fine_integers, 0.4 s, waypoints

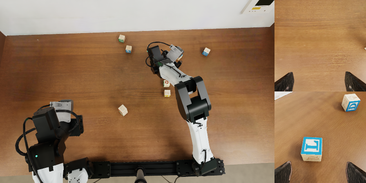R 544 -197 50, 55 -65 -53, -75 -66 4, 66. L 202 274 212, 56 -1 -83, 1 -100 2, 65. Camera 57 22 929, 33 -1 -94, -3 -100 0
54428,-19653,4976,22223,-9686,12038,6639,20241,27422,21159,29941,281,9121,6492

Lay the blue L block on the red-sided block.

55196,-19308,5763,21997,-9909,12435,6598,20119,27568,20424,30002,175,9205,6594
